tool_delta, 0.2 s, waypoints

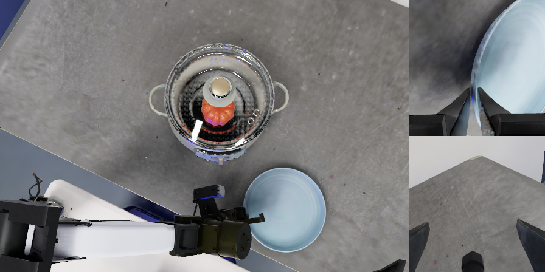R 355 573 -163, 70 35 63, 57 25 -78, 88. L 96 772 -70, 55 83 10, 81 -56 17, 5. Camera 805, 0 99 16, 100 0 0

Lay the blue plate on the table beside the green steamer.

R500501500500500500500 L502511465500502500495
